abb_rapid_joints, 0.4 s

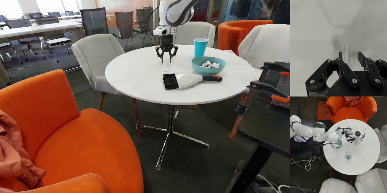R joints -30 67 27 -75 -37 133 -122, 709 -119 24, 0 0 -100, -78 -63 0, 46. Camera 186 618 359, 59 -58 -56, -73 -68 -6
MoveAbsJ [-30.4,67.3,27.2,-74.9,-36.7,132.9,-122.2], vmax, fine, tool0;
g_MoveTo 46.3;

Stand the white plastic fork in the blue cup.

MoveAbsJ [-30.2,69.3,27.4,-72.7,-36.8,132.6,-124.1], vmax, fine, tool0;
g_MoveTo 45.8;
